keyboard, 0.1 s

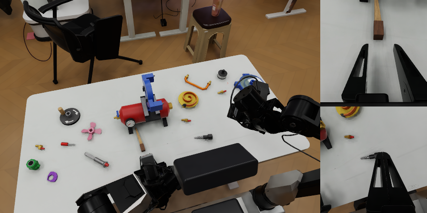R 257 589 382, -9 76 64, 96 24 -15, 0. L -54 770 293, -28 38 88, 95 -3 32, 31. Camera 805, 0 82 57, 100 0 0

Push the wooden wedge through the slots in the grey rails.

R> d3 r1 s1 L> a1 f1 w3
